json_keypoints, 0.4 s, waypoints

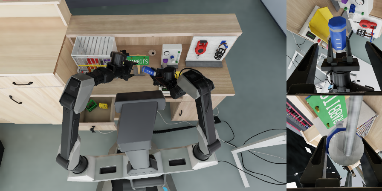R 457 -112 203, 81 47 -35, -51 27 -82, 38. L 446 -9 259, 51 -58 -63, 49 -40 77, 66. Camera -109 -16 997, 46 -3 -89, -10 -100 -2
{"right": {"points": [360.1, -168.1, 245.9, 472.2, -119.7, 227.2, 442.4, -104.2, 179.6]}, "left": {"points": [384.6, 61.5, 334.7, 467.7, -25.7, 292.8, 425.1, 8.4, 226.1]}}

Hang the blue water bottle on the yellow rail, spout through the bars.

{"right": {"points": [354.3, -151.2, 243.3, 458.2, -98.4, 213.2, 448.3, -91.6, 197.2]}, "left": {"points": [384.7, 61.6, 334.6, 467.7, -25.4, 292.5, 425.3, 8.5, 226.1]}}
